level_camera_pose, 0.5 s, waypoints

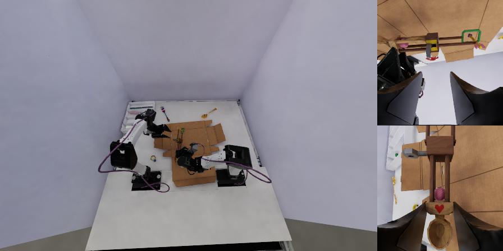R -62 870 326, -39 39 84, 71 71 0, 40. L -141 787 426, 49 87 4, 13 -12 98, 44. Camera 957, 1 84 54, 100 -1 0
R485718331461539584571571500040 L465697357549587504513488598044

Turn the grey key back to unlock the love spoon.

R483713333463535586568573500000 L466696356552586504513488598044
